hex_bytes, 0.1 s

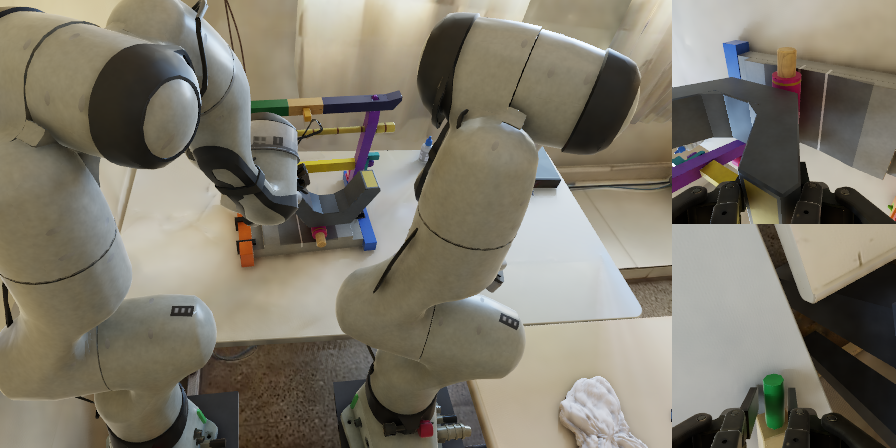R 260 899 585, -34 90 -27, -26 -37 -89, 28. L -40 765 782, 41 78 47, -83 54 -16, 40. Camera 922, 5 74 67, 100 -7 0

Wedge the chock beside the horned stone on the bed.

800800800800800800B0D800800800800800800FE1
